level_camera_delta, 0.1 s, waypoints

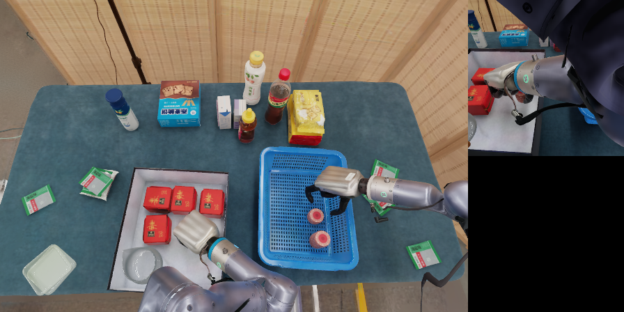R 257 727 186, -27 77 -57, -79 17 59, 51, tips -20 86 120, -36 130 136, -34 80 85, -48 80 71, -62 79 58. L -70 770 124, 8 99 10, -72 -1 69, 39, tips -7 89 121, 8 125 142, 19 78 94, 34 77 79, 51 79 68. Camera 831, 2 91 42, 100 -2 0

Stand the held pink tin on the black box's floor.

R502508498500497500507t500501499i500499500 L499512498500500501461t500500500m500500500
